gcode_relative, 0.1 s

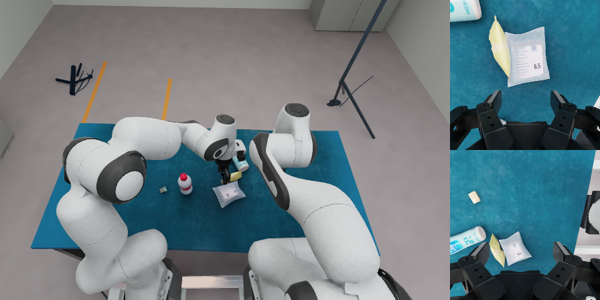R 330 -244 319, 0 1 -100, -100 -2 0, 85. L 381 -50 154, -18 2 -98, -95 -28 17, 65. Camera -146 -26 1154, 56 -3 -83, -2 -100 3

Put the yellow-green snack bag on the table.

T2 G91 G1 X6.6 Y-6.3 Z-5.7 A-0.4 B-1.7 C1.6 S64.7
